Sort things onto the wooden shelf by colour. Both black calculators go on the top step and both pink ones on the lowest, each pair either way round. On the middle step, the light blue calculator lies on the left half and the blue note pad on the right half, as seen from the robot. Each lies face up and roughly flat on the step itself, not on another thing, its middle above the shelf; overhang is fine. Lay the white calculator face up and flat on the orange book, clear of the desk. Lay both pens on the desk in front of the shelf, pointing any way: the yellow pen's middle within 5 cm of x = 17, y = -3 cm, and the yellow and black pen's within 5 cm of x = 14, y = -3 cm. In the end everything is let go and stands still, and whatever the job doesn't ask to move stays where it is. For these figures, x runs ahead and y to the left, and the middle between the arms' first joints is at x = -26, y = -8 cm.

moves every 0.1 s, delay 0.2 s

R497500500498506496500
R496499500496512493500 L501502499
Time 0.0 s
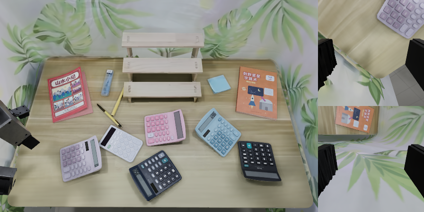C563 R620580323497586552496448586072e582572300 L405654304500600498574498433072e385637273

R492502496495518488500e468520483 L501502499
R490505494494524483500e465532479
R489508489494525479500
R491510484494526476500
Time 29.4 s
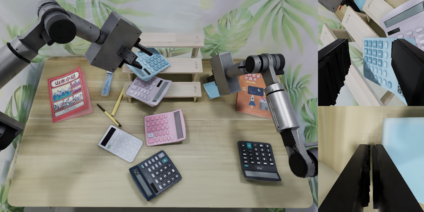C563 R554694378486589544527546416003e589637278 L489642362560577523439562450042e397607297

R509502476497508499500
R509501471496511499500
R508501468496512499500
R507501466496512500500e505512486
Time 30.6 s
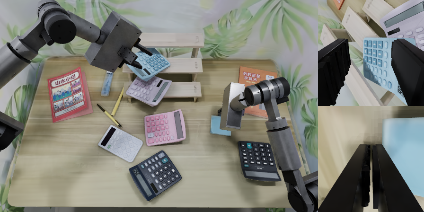C563 R561694338505596529482529406003e590649259 L489642362560577523439562450042e397607297

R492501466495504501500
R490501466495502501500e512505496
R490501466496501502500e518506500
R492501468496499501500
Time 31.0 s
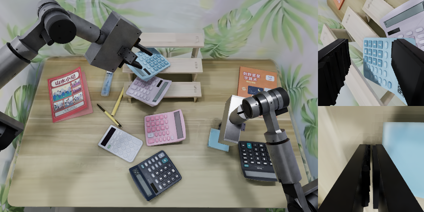C563 R558694323506598521474522406003e589651254 L489642362560577523439562450042e397607297

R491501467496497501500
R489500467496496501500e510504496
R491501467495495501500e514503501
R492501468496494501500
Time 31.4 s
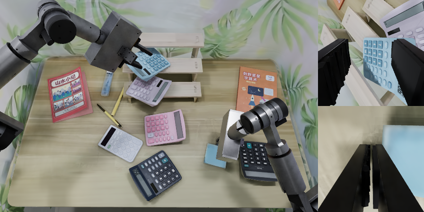C563 R554695308504599515475516404003e593654251 L489642362560577523439562450042e397607297

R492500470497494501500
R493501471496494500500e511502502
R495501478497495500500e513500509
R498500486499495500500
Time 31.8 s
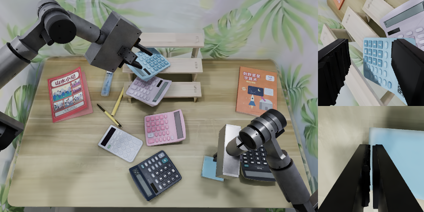C563 R550695295501600509483509402002e597655249 L489642362560577523439562450042e397607297

R499500493
hold
hold
hold
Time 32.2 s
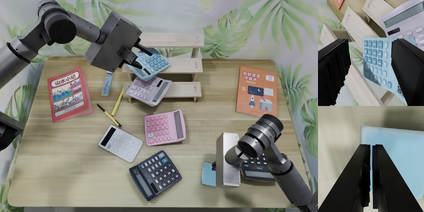C563 R549695289501600507488507401002e600655250 L489642362560577523439562450042e397607297

R501491504
R501483508
R500477513
R501473514e500487531
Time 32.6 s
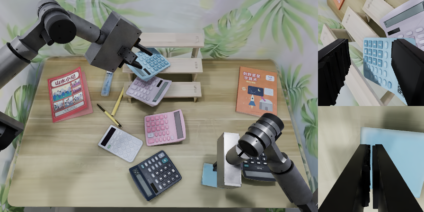C563 R550693289501600506489506401002e599655252 L489642362560577523439562450042e397607297

R500482515498503500500e502487530
R501491518496504500500
R499494515496505501500
R497495514496506501500
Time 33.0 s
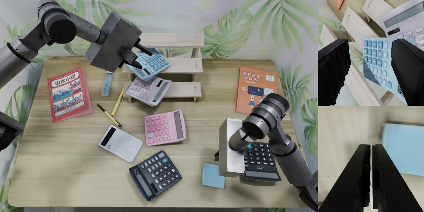C563 R550684296501600504486504401002e598650262 L489642362560577523439562450042e397607297

R498504507498503501500e502496508
R498512500e509501502
R500509499
R501502500
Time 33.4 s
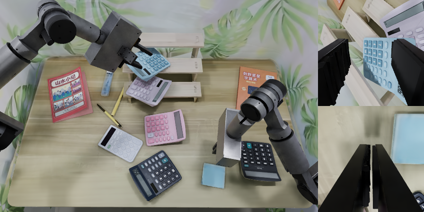C563 R549684300499600500481500402002e597648266 L489642362560577523439562450042e397607297

hold
hold
R500508496
R501515493499500499500
R501520493
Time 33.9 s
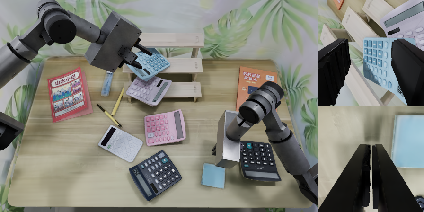C563 R549686300499600500481500402002e598649265 L489642362560577523439562450042e397607297

R500522495
R500515491
R499506487
R496502484
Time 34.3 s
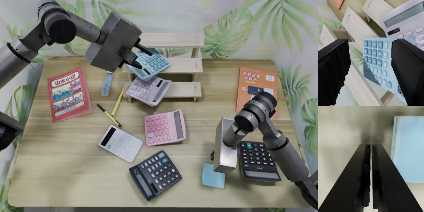C563 R549694297500600499481499402002e600651261 L489642362560577523439562450042e397607297

R496501481
R494500475
R493500469
R493500469
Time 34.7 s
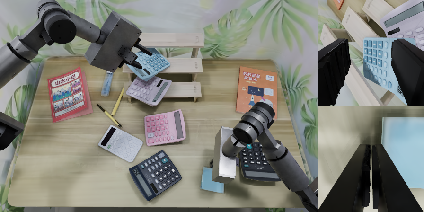C563 R548695290501600499480499402002e600653257 L489642362560577523439562450042e397607297

R493501470
R494501477
R496500484
R499500492
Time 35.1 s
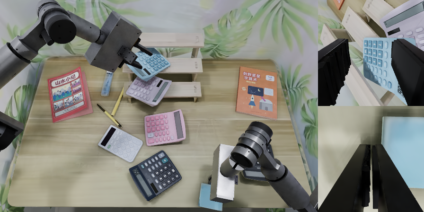C563 R545695277501600499481499402002e599655250 L489642362560577523439562450042e397607297

hold
hold
hold
R501489505
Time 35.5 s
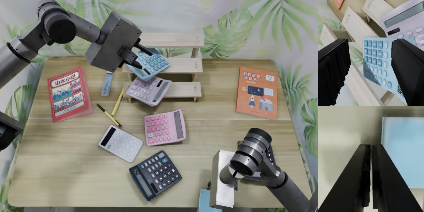C563 R544695274501600499481499402002e599656248 L489642362560577523439562450042e397607297

R502478511
R500477514503498502500
R498478514505494502500
R495487513510486502500
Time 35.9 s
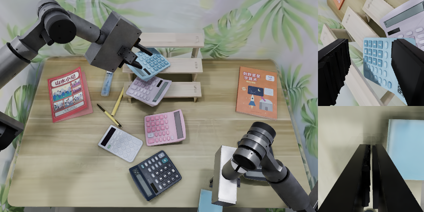C563 R545690276501600499481500402002e598654251 L489642362560577523439562450042e397607297

R491495513514480504500
R490498512517477502511
R489499513520475501511
R489499513521474499512e525492523
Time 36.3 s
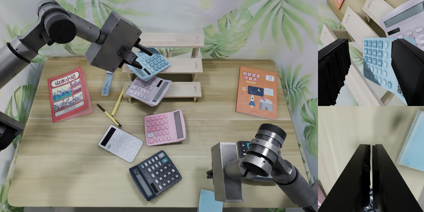C563 R541685282494599516504516401007e601653257 L489642362560577523439562450042e397607297

R490500512522474497510e523489527
R490499513523475495512
R491500512523476493510
R491500510524477492512
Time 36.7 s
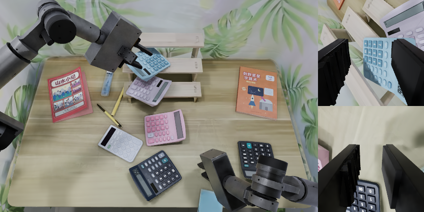C563 R536684287483589543541546421027e610650265 L489642362560577523439562450042e397607297

R493500508523478491510e507484523
R496499505523477490500e504482525
R498497504524478489500
R501498500523479487500
